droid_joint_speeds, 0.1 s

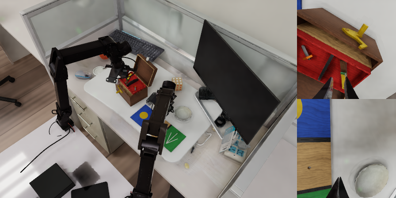R joints 30 113 95 -53 2 -63, 391 -77 59, 25 14 -96, 96 4 26, 0. L joints -11 99 94 -70 4 144, 367 210 131, 18 -13 -98, -38 90 -19, 19. Camera -150 -491 1063, 43 43 -79, 71 -70 0

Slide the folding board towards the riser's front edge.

[0.01, 0.57, 0.84, -0.65, 0.08, 0.09, 1.00, 0.00, 0.00, 0.00, 0.00, 0.00, 0.00, 0.79]
